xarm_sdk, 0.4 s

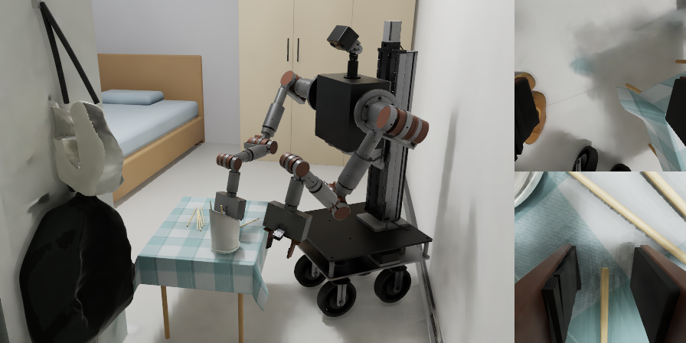R 512 -14 24, 21 11 -97, 43 -91 -1, 30. L 460 444 160, 24 0 -97, 60 -78 15, 72. Camera 988 1678 923, -32 -88 -34, -94 34 0
right.set_servo_cartesian([512.4, -14.3, 23.9, -179.3, -13.6, 25.0])
right.set_gripper_position(352)
left.set_servo_cartesian([460.2, 444.2, 159.7, 171.1, -11.0, 39.4])
left.set_gripper_position(849)

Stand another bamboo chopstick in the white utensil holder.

right.set_servo_cartesian([511.5, -14.6, 18.9, -179.6, -13.4, 25.0])
right.set_gripper_position(242)
left.set_servo_cartesian([460.1, 444.4, 159.7, 171.1, -11.1, 39.4])
